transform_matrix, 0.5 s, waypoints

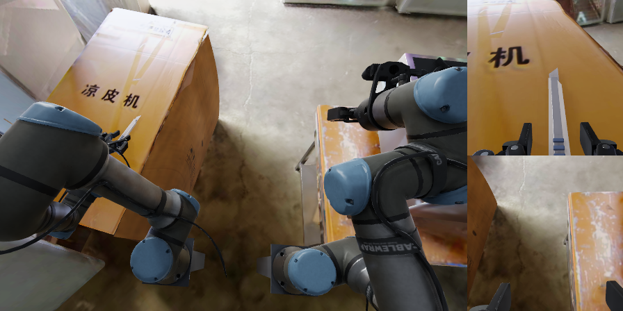R 376 -286 521, 47 -2 -88, -1 -100 1, 88. L 467 493 160, 82 -30 -49, -35 -94 0, 50. Camera 10 6 1052, 41 1 -91, 7 -100 2
right matrix: 0.885 -0.010 0.465 0.376 -0.002 -1.000 -0.017 -0.286 0.466 0.014 -0.885 0.521; gripper: 0.088
left matrix: 0.457 -0.351 0.818 0.467 -0.174 -0.936 -0.305 0.493 0.873 -0.003 -0.489 0.160; gripper: 0.050

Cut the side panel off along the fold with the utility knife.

left matrix: 0.469 -0.351 0.811 0.465 -0.174 -0.936 -0.305 0.491 0.866 0.002 -0.500 0.161; gripper: 0.000
